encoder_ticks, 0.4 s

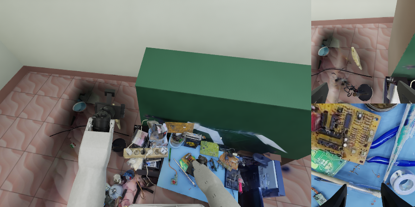R joints 4 -4 13 56 -58 -32 -41, 353 -184 61, 4 -5 -100, -54 -84 2, 45. L joints -5 10 0 -107 -1 51 2, 591 282 502, 78 7 -62, -3 -99 -16, 89. Torso joints -393. Base. Camera 158 59 1149, 57 1 -82, 0 -100 -1
2089,2000,2199,2684,1388,1686,1586,45,1989,2159,2047,827,2040,2630,2065,89,-393,0,0,2048

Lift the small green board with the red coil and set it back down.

2091,2004,2275,2683,1430,1651,1613,54,1989,2159,2047,827,2040,2630,2065,89,-393,0,0,2048
